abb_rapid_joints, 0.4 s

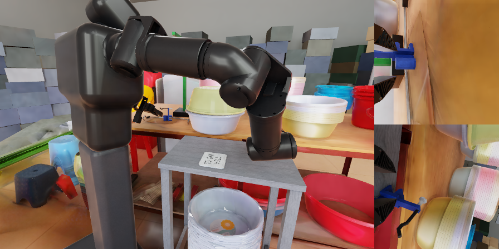R joints -65 -73 113 -83 -66 -37 -7, 551 -406 67, 93 29 -24, 35 -91 24, 39. L joints -66 80 -99 -120 -90 8 -46, 506 357 59, 84 12 -53, -13 99 0, 38. Camera -275 -706 360, 68 68 -28, 71 -71 0
T_ROB_R: MoveAbsJ [-65.1,-73.4,112.5,-83.4,-65.9,-36.5,-7.4], vmax, fine, tool0;
T_ROB_R: g_MoveTo 38.8;
T_ROB_L: MoveAbsJ [-66.4,80.3,-98.8,-119.6,-90.1,7.6,-45.7], vmax, fine, tool0;
T_ROB_L: g_MoveTo 38.2;

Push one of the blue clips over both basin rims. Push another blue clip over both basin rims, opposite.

T_ROB_R: MoveAbsJ [-62.8,-72.5,112.4,-83.0,-72.5,-38.1,-8.0], vmax, fine, tool0;
T_ROB_R: g_MoveTo 37.8;
T_ROB_L: g_MoveTo 37.3;
